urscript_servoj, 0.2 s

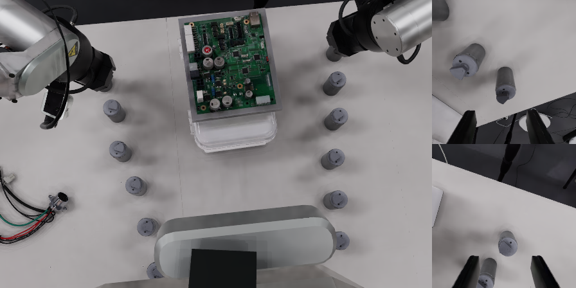R joints -55 -55 52 -66 -66 47 -85, 469 -294 120, 32 11 -94, 33 -94 0, 54. L joints -72 44 -73 -64 -107 -54 80, 448 191 116, 12 -7 -99, 49 87 0, 54. Camera 134 -9 944, 18 -2 -98, -10 -99 0
servoj([-0.9534, -0.9549, 0.9133, -1.1595, -1.1518, 0.8206, -1.4917]) # right
rq_move(98) # right
servoj([-1.2622, 0.7613, -1.2811, -1.1095, -1.8713, -0.9490, 1.4042]) # left
rq_move(99) # left

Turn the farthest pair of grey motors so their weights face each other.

servoj([-0.9417, -0.9960, 0.9108, -1.2315, -1.1413, 0.8435, -1.4509]) # right
rq_move(97) # right
servoj([-1.2685, 0.8013, -1.2844, -1.1815, -1.8822, -0.9707, 1.3669]) # left
rq_move(97) # left
